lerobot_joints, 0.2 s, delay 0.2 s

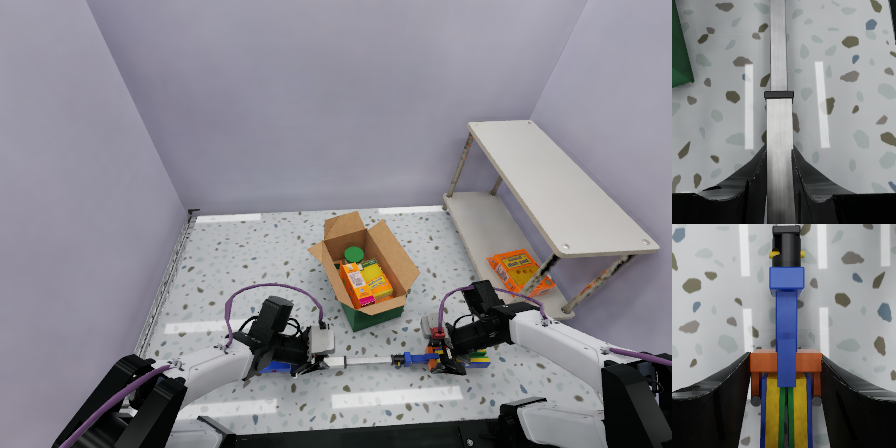R joints 9 72 30 -39 -47 -76, 171 -179 42, 0 74 -67, 100 -3 -3, 52. L joints -29 78 25 0 48 44, 176 81 44, -2 -85 -53, -100 1 1, 19. Camera -89 68 812, 68 -4 -73, -6 -100 0
{"right_j1.pos": 8.7, "right_j2.pos": 72.0, "right_j3.pos": 30.0, "right_j4.pos": -38.6, "right_j5.pos": -47.0, "right_j6.pos": -75.6, "right_grip.pos": 60, "left_j1.pos": -29.4, "left_j2.pos": 78.2, "left_j3.pos": 24.7, "left_j4.pos": 0.3, "left_j5.pos": 48.1, "left_j6.pos": 44.4, "left_grip.pos": 22}

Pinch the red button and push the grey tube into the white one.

{"right_j1.pos": 10.6, "right_j2.pos": 69.7, "right_j3.pos": 29.2, "right_j4.pos": -37.4, "right_j5.pos": -47.1, "right_j6.pos": -73.6, "right_grip.pos": 12, "left_j1.pos": -26.2, "left_j2.pos": 73.3, "left_j3.pos": 22.4, "left_j4.pos": -4.0, "left_j5.pos": 49.9, "left_j6.pos": 47.6, "left_grip.pos": 0}
